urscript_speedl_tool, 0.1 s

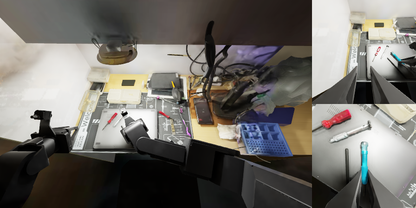R -104 560 175, -20 93 32, 83 -1 56, 14. L -310 422 135, 1 70 72, 100 0 -1, 30. Base. Camera 594, 0 87 50, 100 -1 0

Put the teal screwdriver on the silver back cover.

speedl(in_tool([0.000, 0.000, 0.000, 0.00, 0.00, 0.00]), a=5) # right
rq_move(255) # right
speedl(in_tool([0.000, 0.000, 0.000, 0.00, 0.00, 0.00]), a=5) # left
rq_move(180) # left
set_base([0.000, 0.000, 0.00])
